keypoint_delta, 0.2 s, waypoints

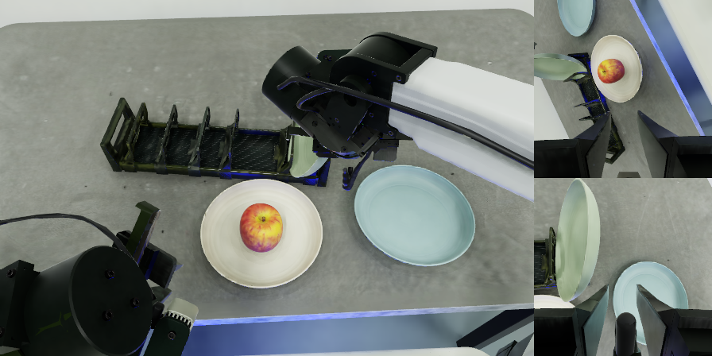R 131 426 366, 32 77 56, 95 -22 -24, 29. L -103 399 155, 33 78 53, -39 62 -68, 28. Camera 610, 0 82 58, 100 0 0

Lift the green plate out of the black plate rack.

R473495512524483515528469509 L500500500499503497502497503
